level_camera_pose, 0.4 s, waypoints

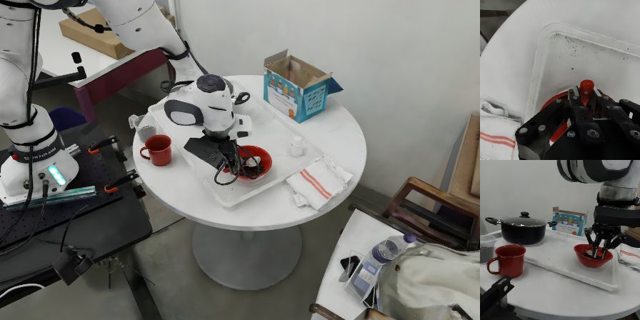R -32 769 774, 11 99 10, -75 2 67, 17. Camera 855, 0 69 73, 100 0 0
R492692443511599510425502567017

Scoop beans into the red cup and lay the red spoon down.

R494677442498600494426502567000
